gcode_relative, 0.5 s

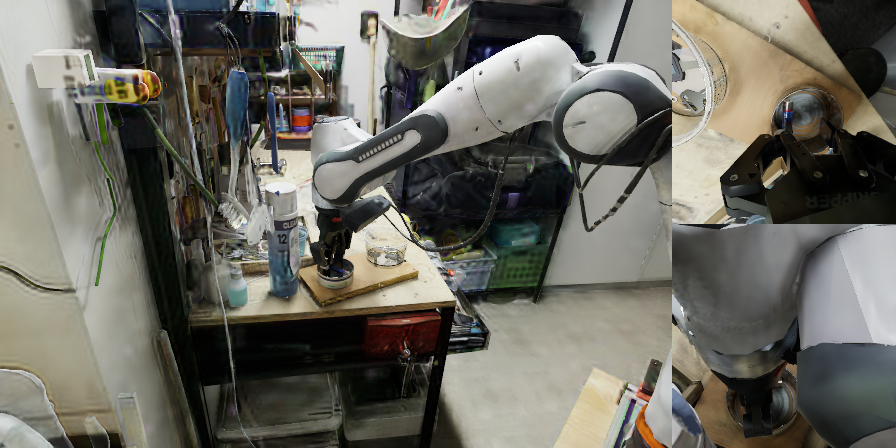R 654 67 47, 0 0 -100, -18 98 0, 42. Camera 85 634 561, 63 -64 -44, -71 -71 1

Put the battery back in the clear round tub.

G91 G1 X2.9 Y-13.7 Z-2.2 A-9.4 B-1.5 C0.2 S23.9
